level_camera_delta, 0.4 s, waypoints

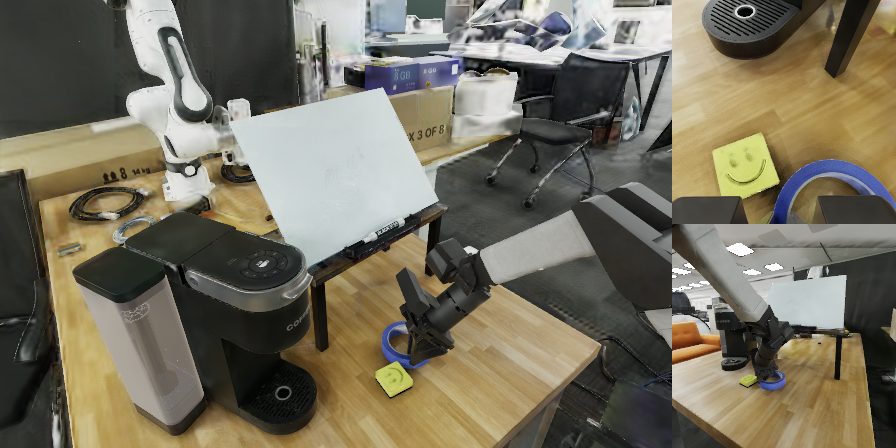R 129 612 524, -70 71 -8, -11 0 99, 11. Camera 634, -2 51 86, 100 4 0

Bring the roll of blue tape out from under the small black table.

R546456504500535501489
